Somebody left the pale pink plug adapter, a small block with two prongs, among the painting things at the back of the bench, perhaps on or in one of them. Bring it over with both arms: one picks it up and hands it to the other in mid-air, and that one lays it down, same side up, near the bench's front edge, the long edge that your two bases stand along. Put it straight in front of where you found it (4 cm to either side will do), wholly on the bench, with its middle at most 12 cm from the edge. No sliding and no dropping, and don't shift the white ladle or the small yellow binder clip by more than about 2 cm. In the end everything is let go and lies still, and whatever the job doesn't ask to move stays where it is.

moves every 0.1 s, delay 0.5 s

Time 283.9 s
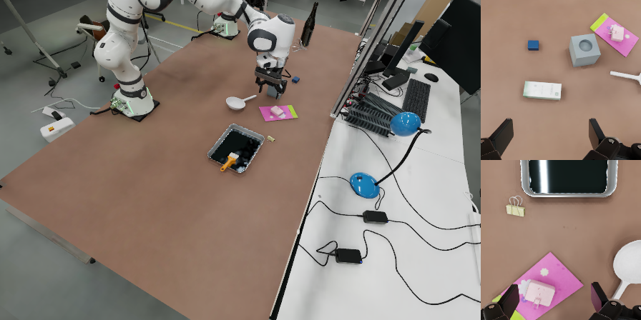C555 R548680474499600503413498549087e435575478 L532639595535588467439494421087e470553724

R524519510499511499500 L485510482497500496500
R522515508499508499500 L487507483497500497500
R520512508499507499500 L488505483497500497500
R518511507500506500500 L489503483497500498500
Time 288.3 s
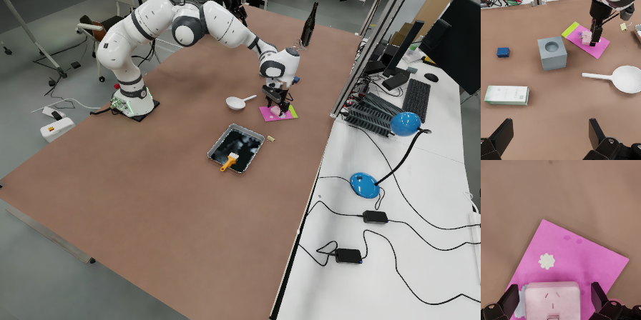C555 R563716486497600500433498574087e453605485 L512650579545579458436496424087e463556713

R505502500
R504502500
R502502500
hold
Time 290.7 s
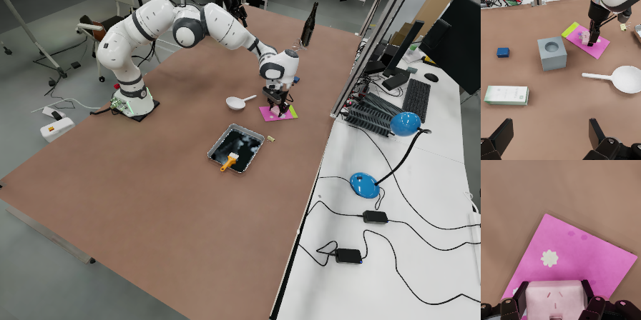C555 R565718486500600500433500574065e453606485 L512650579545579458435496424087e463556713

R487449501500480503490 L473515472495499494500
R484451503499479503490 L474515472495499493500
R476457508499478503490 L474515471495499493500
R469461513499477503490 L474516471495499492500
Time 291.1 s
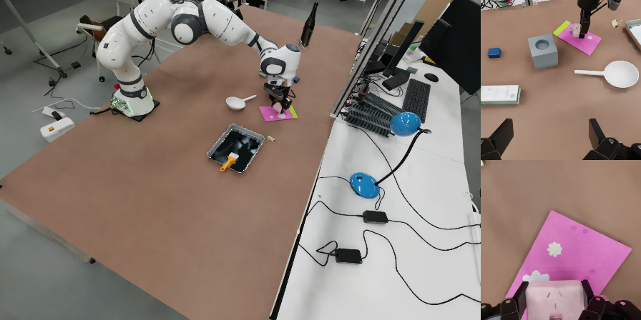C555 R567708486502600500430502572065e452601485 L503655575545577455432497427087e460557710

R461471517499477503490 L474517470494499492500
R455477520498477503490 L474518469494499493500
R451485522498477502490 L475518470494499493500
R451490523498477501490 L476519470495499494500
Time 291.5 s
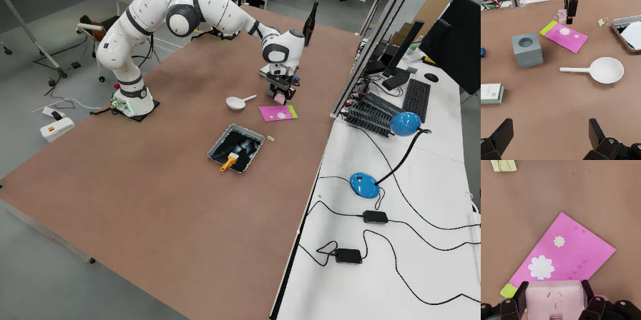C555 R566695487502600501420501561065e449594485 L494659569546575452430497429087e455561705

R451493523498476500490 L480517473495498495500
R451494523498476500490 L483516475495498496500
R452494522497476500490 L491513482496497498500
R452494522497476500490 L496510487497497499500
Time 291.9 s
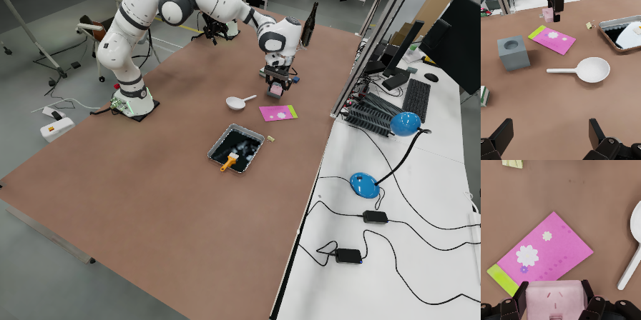C555 R558686494501600502410500544065e443585486 L484663562549570448428499431087e447567701

R453493522497476499490 L500508491498497501500
R454493523498476499490 L501507492498497502500
R455492522498477499490 L501507493499496503500
R456492522498477499490 L501508494499496503500
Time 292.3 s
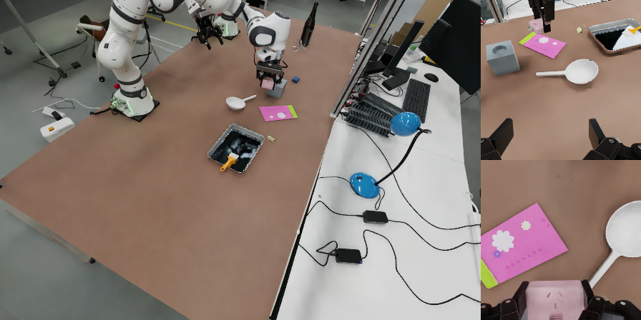C555 R545685503499600502403499523065e434574487 L477666556552565445426502432087e439574698

R457492522498476498490 L501507495499497502500
R457492522498476498490 L501505497
R457493522497476498490 L500503499
R458492522497476498490 L499500500
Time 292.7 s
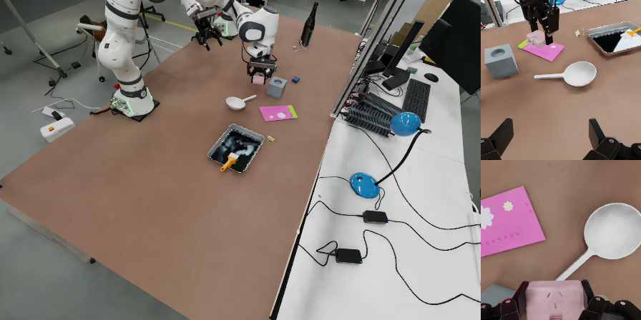C555 R534685511499600502400499505065e428568489 L477666555553564444426502432087e437577697

R458492522497476498490
R459492522498476498490
R460492522498476498490
R460492522498476498490
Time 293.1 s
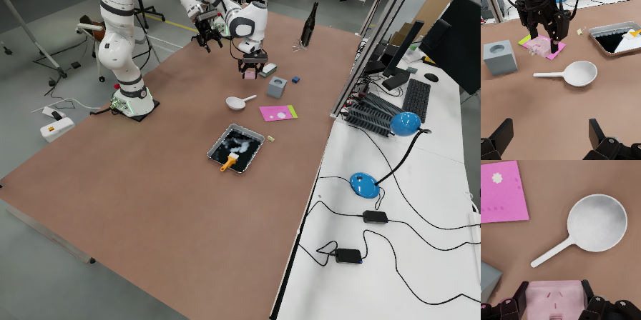C555 R522684519499600503401499486065e420563490 L477668554553564445428500430087e437578695

R461492522498476498490
R464492521498478498490
R472493516499482498490
R477493513499484498490
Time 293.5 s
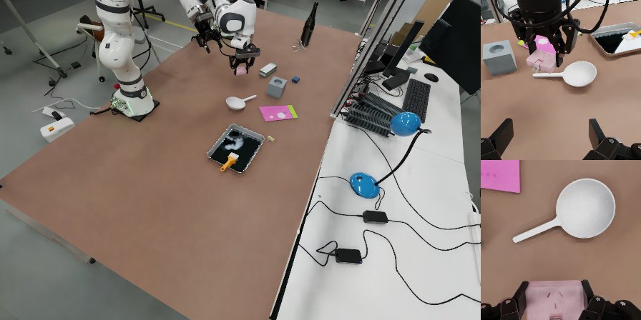C555 R510683527499600502406499466065e413558491 L477669553554564445428500430087e437579695

R481494511499486499490
R483494511499487499490
R485494511500488499490
R489494509500490499490
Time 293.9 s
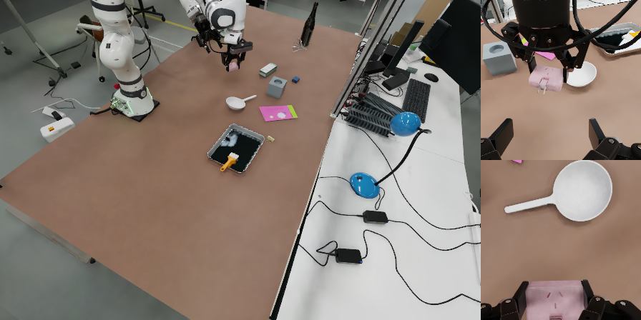C555 R499682535499600501414499449065e406556492 L477669553554564445428500430087e437579695

R491494508500492499490
R492495507500492499490
R492495508500492499490
R492495509500492499490 L499501502
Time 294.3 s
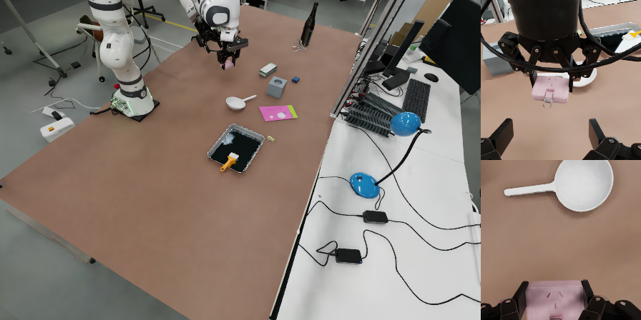C555 R493682538499600500420499440065e402554492 L477668553554564445428500430087e437579695

R492495509500492499490 L500501502
R494495507501493499490
R496495505501494499490
R498495503500495499490
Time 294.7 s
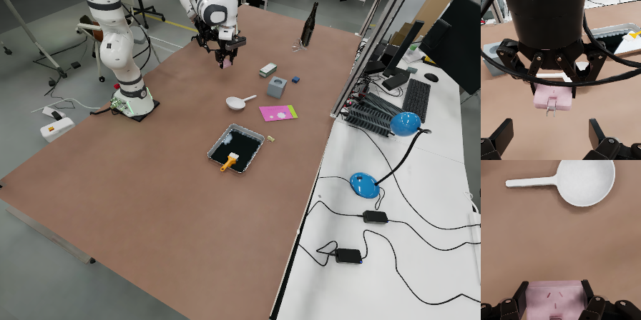C555 R490682540499600500423499436065e400553493 L477668553554564445428500430087e437578695

R499495503500496499490
R500495503500496499490
R500495503500497500490
R500497501
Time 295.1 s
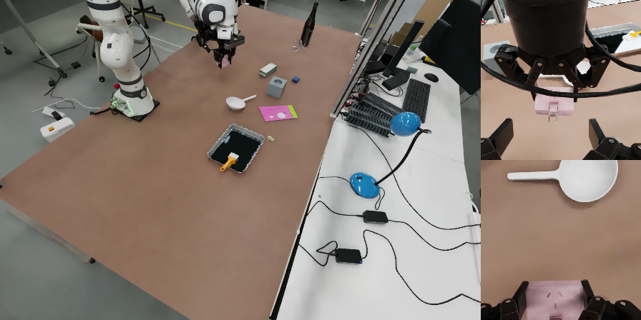C555 R488681541499600500426499433065e399553493 L477668554554564445428500430087e437578695

hold
hold
hold
hold
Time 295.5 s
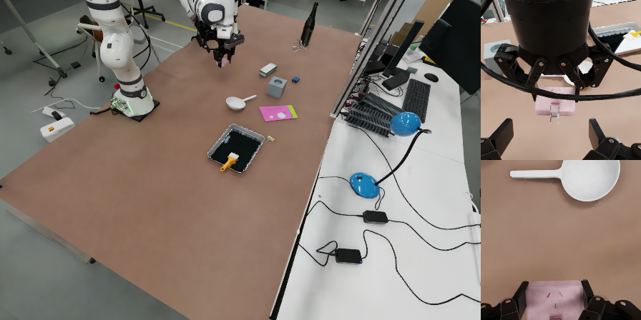C555 R488681542500600500428500431065e398553493 L477668554554564445429500430087e437578695

hold
hold
hold
hold
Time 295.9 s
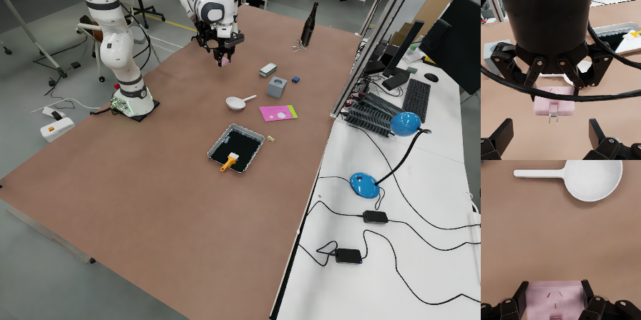C555 R488680542500600500429500430065e397553493 L477668554554564445429500430087e437578695

hold
hold
R502499501
R502499501
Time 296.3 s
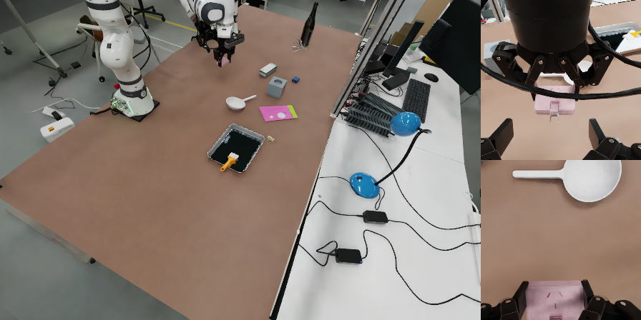C555 R488680542500600500428500430065e398553493 L477668554554564445429500430087e437578695

R502499501 L504505495
L509509490
L514515484
L516519480
L514518478
L511516477
L508514478
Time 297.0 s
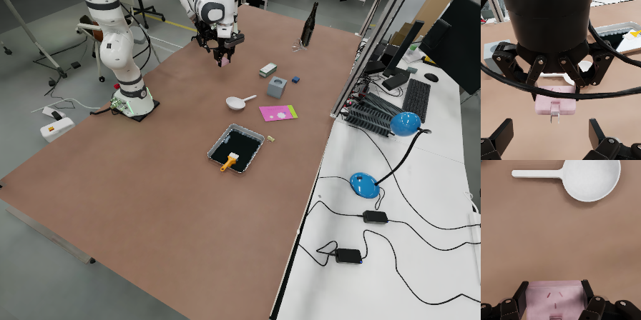C555 R488680542500600500428500430065e398553493 L477668554554564445429500430087e437578695

L505513479
L504512480
L503511482
L503510482
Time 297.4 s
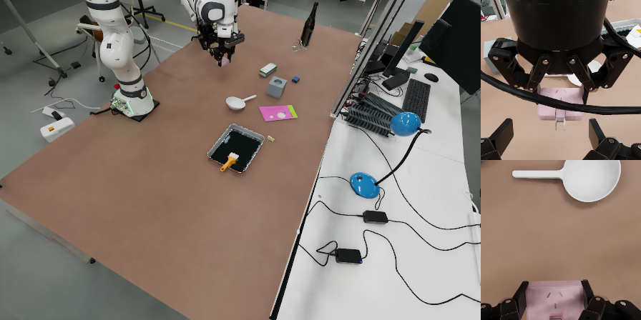C555 R488680542500600500428500430065e398553493 L482672552554565447429501429087e438579691

L503511483
L504511482
L503510484
L502508485
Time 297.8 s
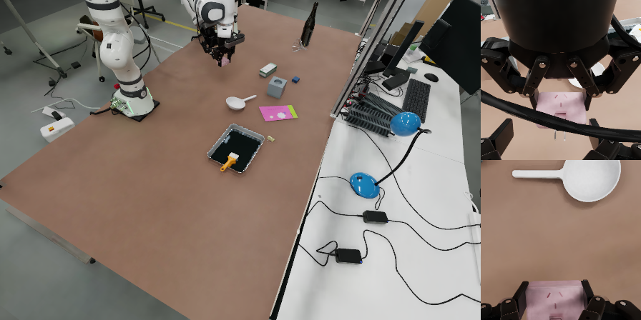C555 R488680542499600500428500430065e398553493 L484675550554565447429501430087e438581687

L500507487
L498506488
L498506488
L498506488
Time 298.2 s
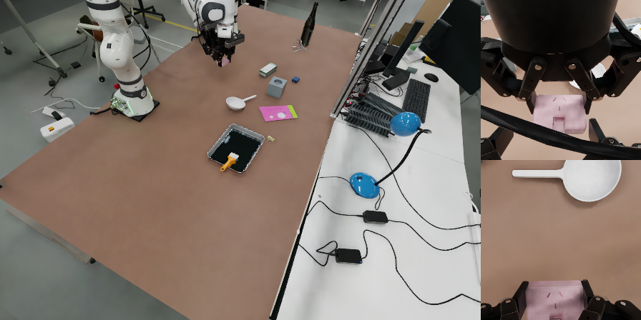C555 R488680542499600500428500430065e398553493 L486677548554565447429501430087e438582685

L500506490
L501504492
L501502496
hold
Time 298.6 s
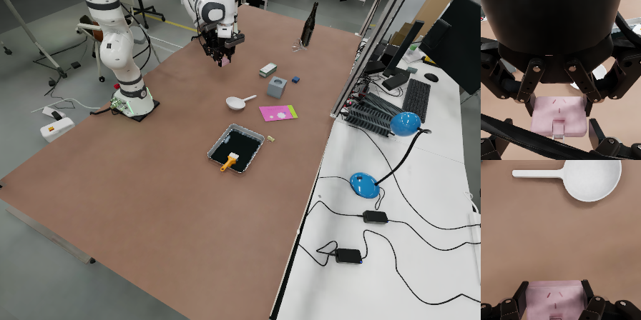C555 R488680542499600500428500430065e398553493 L486677547554565446429501430087e438583684

L499498500
L498498501
L499499502
L500499502
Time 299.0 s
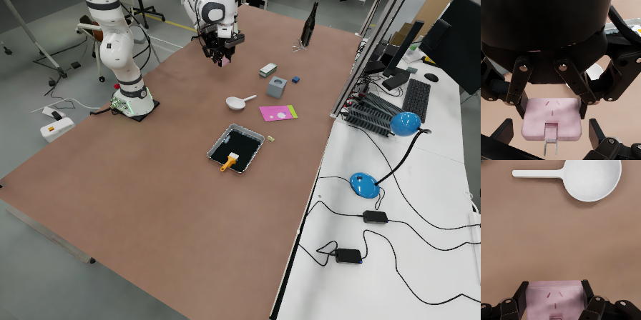C555 R488680542499600500428500430065e398553493 L486679545554564445428500430087e438585682

L500499503
L500499503
L500499503
L500499503
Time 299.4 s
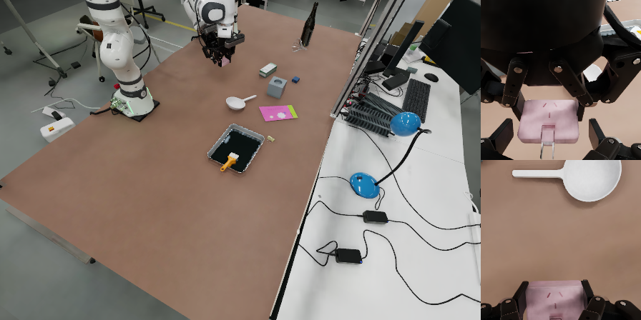C555 R488680542499600500428500430065e398553493 L486679544554564445428500430087e437586682

L500499503
L500499503501500500460
L500499503501500500460
L500499503500500500460
L500500503500500500460
L500500502500500500460
L499500502500500500460
L499500502500500500460
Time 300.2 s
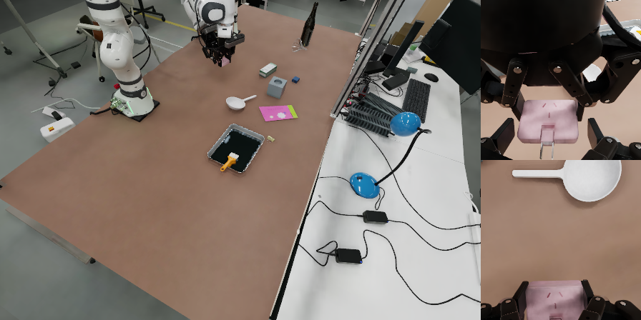C555 R488680542499600500428500430065e398553493 L486678544554564445428500430080e437586682

hold
hold
hold
hold
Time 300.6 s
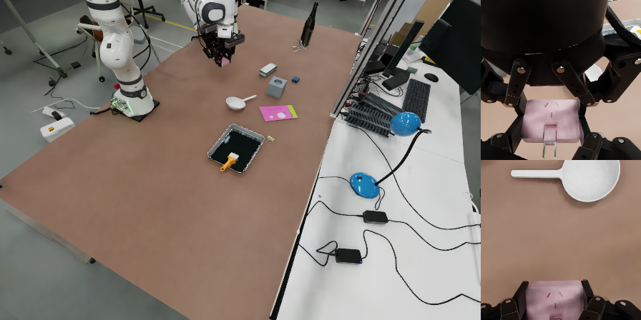C555 R488680542499600500428499431065e398553493 L486678544554564445428500430066e438585682

R500500500500500499522
R500500500500500499522
R501500500500500499522
R499501499500500500515
R499501499500500500505 L502499497
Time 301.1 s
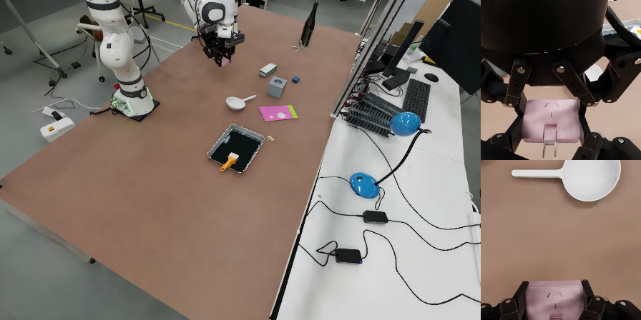C555 R488680542499600500428499430065e398553493 L486678545554564445428500430066e437585682

R498501498 L503499497
R498501498 L503499497
R498501498 L503499497
R498501498 L503499497
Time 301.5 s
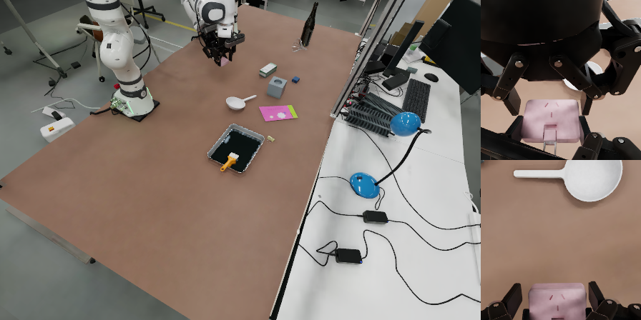C555 R488680542500600500428500430084e398553493 L485679545553564445428501431066e437585683

R499501499 L502499497
L501499497
L499499497
R501492498 L492500504
R503484496 L485500511
R507474492 L475502519500502500490
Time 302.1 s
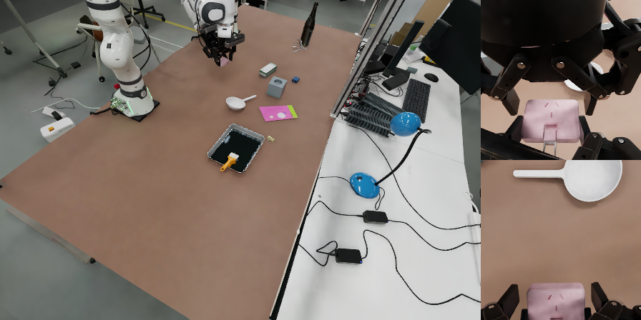C555 R488680542500600500428500430087e398553493 L486678545554564445428501430066e437585683

R509467489 L467503526
R512465485 L462505530500504500490
R516465483 L460506530500505500490
R518469482 L459508527500507500490
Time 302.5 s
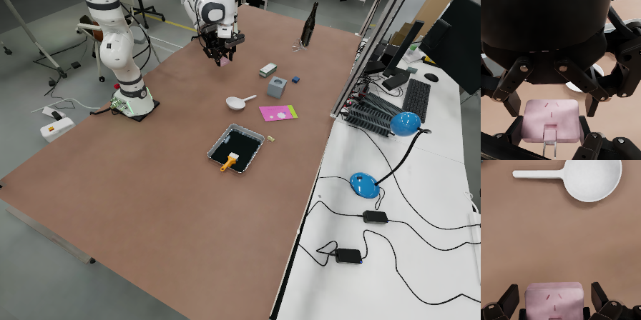C555 R488680542500600500428500430087e397553493 L485678545554564445428500430066e437585683

R519474482 L459509523500507500490
R516479485500500503500 L459509520500508500490
R514483488500500503500 L459510518499508500490
R508489493500500503500 L458511517499508500490
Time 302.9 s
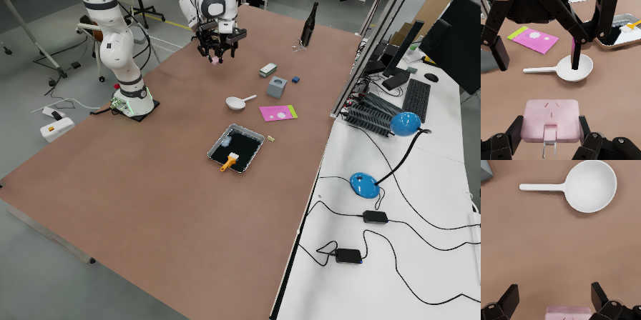C555 R492672538502600500428502430087e394552492 L475679549551564443425500433066e434585688

R504493497500500503500 L457513516499508500490
R502496500500500503500 L457515515499508500490
R501497501500500503500 L457515514499508499490
R501497501500500503500 L458515514498508499490
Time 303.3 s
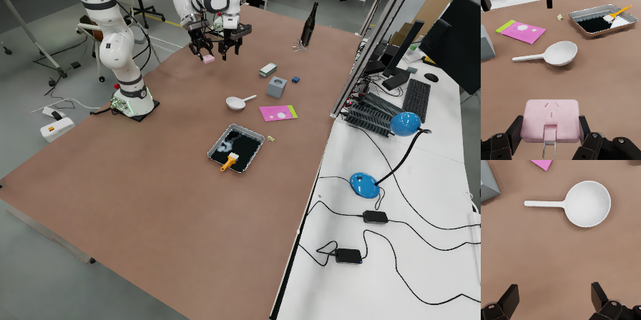C555 R497665533503600500428502430087e393551490 L462682555546565440420501440066e431585695

R501498501500500503500 L457515513498508499490
R502499502 L457515512498508499490
R502501502 L456515511498508499490
R502502503 L455514510498508499490
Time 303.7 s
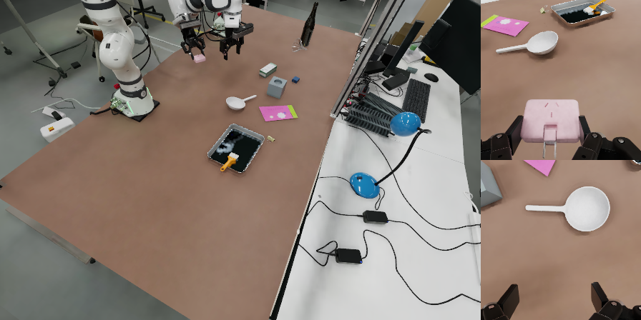C555 R498663531503600500429502430087e393551490 L448684559540566436415500447066e429585700

R501502502 L455514509497508499490
L454514509497508499490
L454514509497508499490
L454514509497508499490
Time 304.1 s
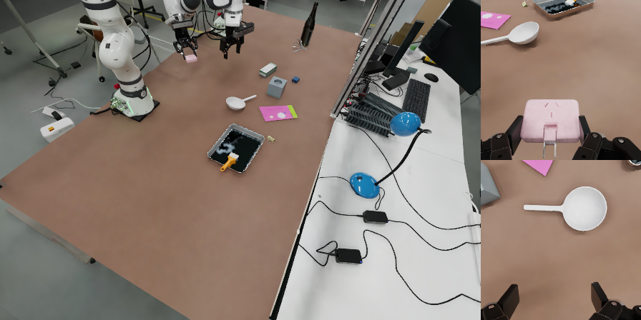C555 R498662531500600500429500430087e394551490 L435688564534566433411500454066e427586704

L454514508497509499490
L455515508497509499490
L455516508498508499490
L456521508498508499490
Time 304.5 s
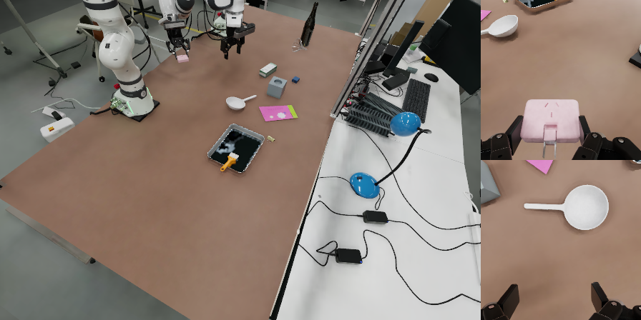C555 R499663531500600500429500430087e395552490 L422691568528566431407500462066e425589708

L457525507498508499490
L462533506497508499490
L468537504497508499490
L479532501497506499490
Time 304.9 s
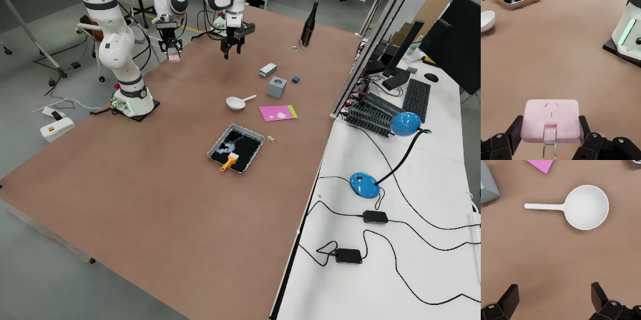C555 R499663532500600500429500430087e395552490 L408694571522566428404500471066e423592711

L486531499497504499490
L490528497498503500490
L490527496
L492522496
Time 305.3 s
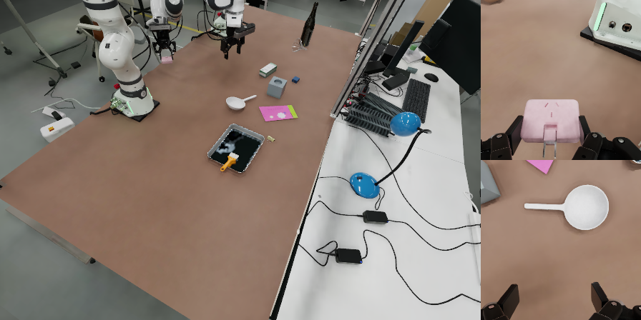C555 R499663532500600500429500430087e395552490 L396700575516566427402500479066e421596712

L494520496
L495519496
L496518497
L496519497
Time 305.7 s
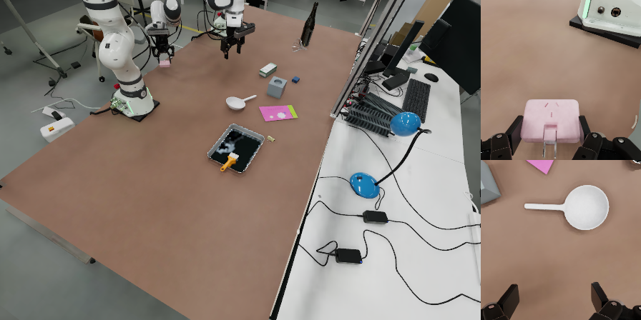C555 R499663532500600500429500430087e395552490 L391707576513565425401501483066e418602712

L496516497
L496516497
L496516497
L497516497
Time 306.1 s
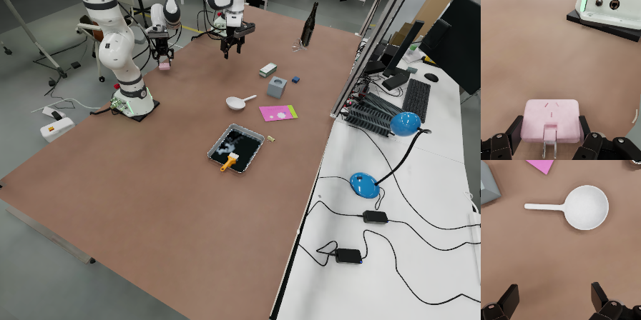C555 R499662531500600500429500430087e395552490 L390711576513565425401501484066e417606712

L497514497
L498511497
L498509497
L498508497
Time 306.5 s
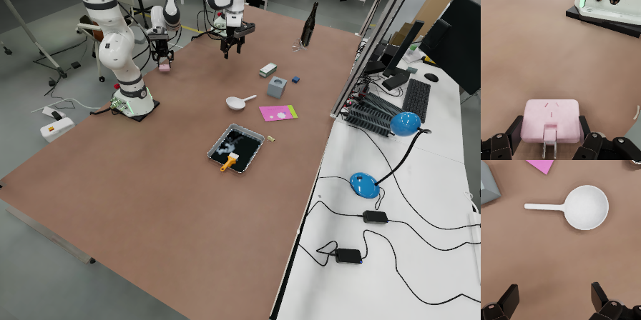C555 R499662531500600500429500430087e395552490 L389714576513565425401501484066e416608711

L498508497
L499508497
L499506498
L500503499
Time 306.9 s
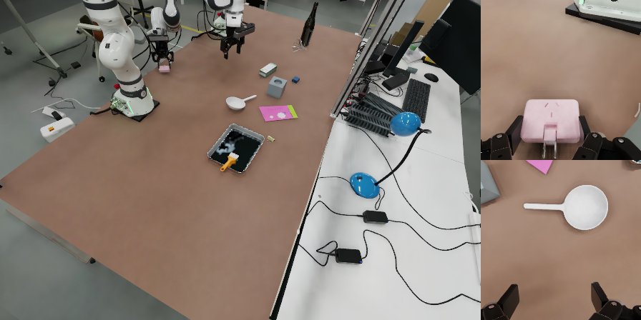C555 R498663531500600500429500430087e395552490 L389715576513565425401501484066e416610711

hold
L501502501
L501502501
L501502501
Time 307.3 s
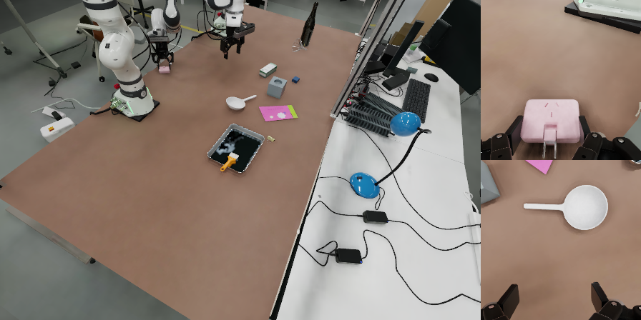C555 R498663531500600500429500430087e395552490 L389717576512565425401500484066e415611711

L501502501
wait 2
L501502501
L501502501
L501502501
L501501501500500499521
L501500501500500499521
L500491502500500499521
L499481504500500500515
L498465507500500500507
L498452510
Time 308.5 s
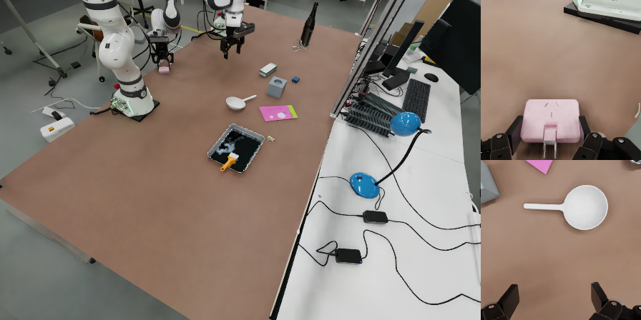C555 R498663531500600500429500430087e395552490 L388717575512565425401500484066e415612711

L500443514
L504441519
L508447521503499497500
L510453522504499497500
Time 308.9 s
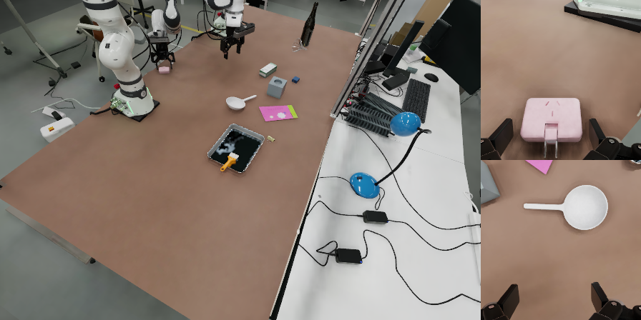C555 R498663531500600500429500430087e395552490 L389717575512564424401500484087e415612711

L512468520504499497500
L513480517504499496500
L514489513504499496500
L514492511503499496500
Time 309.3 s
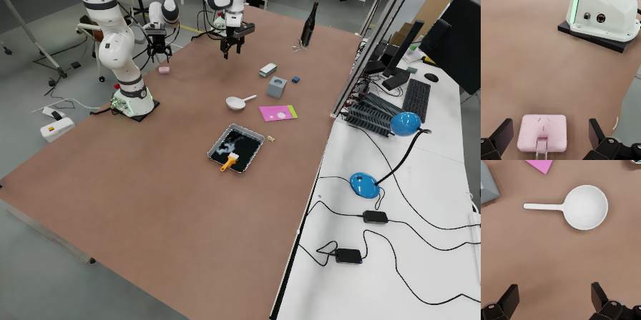C555 R498663531500600500429500430087e395552490 L385703576510562422401497485087e417605715

L513492510503499496500
L511491509503499496500
L508491509503499497500
L505492507
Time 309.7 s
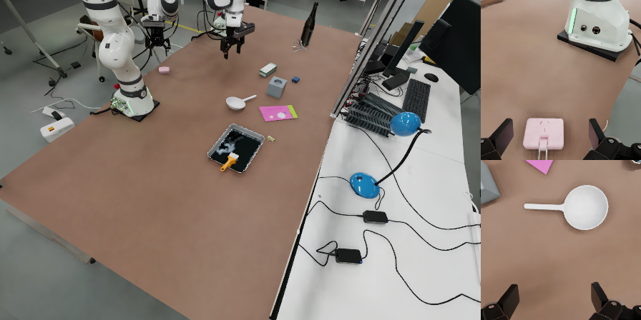C555 R499663531500600500429500430087e395552490 L385697578509562422401496485087e419600718

L503495504
L502498501
hold
L500502498
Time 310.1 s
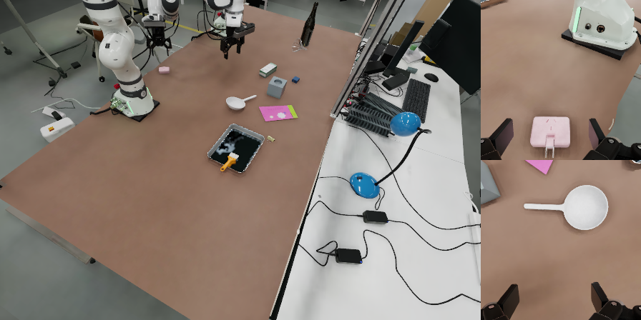C555 R499663531500600500429500430087e395552490 L387696579512563423401499484087e419598718

L499502498
L498502498
L498502498
L498502498
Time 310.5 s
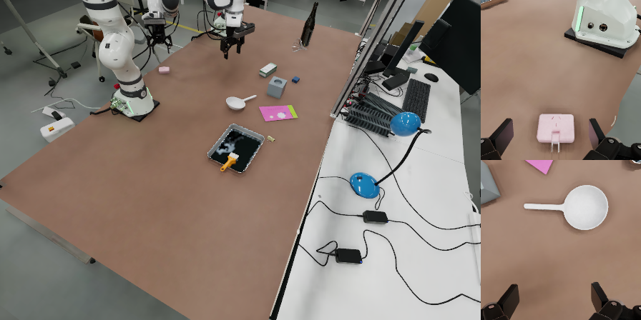C555 R499663531500600500429500430087e395552490 L388694581513565425401500484087e421595719

L498502498
L498502498
L498502498
L498502498
L497501498
L497500498
L498500498
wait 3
